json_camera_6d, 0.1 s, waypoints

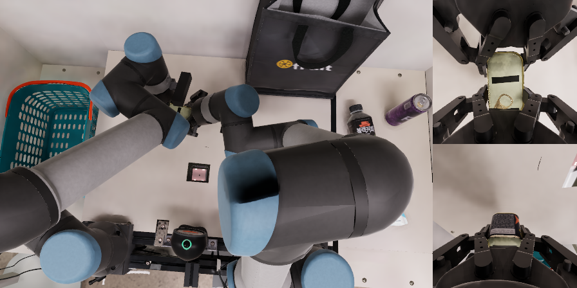R -96 -81 969, -55 6 83, -21 95 -22, 49. L -137 -92 968, 9 42 90, -24 89 -39, 53. Camera 1019, 0 -22 -98
{"right": {"position": [-0.096, -0.081, 0.969], "rotation": [0.804, 0.298, 0.514, -0.214, 0.952, -0.217], "gripper": 0.049}, "left": {"position": [-0.137, -0.092, 0.968], "rotation": [0.966, 0.180, -0.186, -0.241, 0.887, -0.393], "gripper": 0.053}}

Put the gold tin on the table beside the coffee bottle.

{"right": {"position": [-0.092, -0.080, 0.967], "rotation": [0.806, 0.299, 0.511, -0.217, 0.952, -0.215], "gripper": 0.009}, "left": {"position": [-0.137, -0.091, 0.969], "rotation": [0.963, 0.187, -0.192, -0.250, 0.884, -0.396], "gripper": 0.079}}
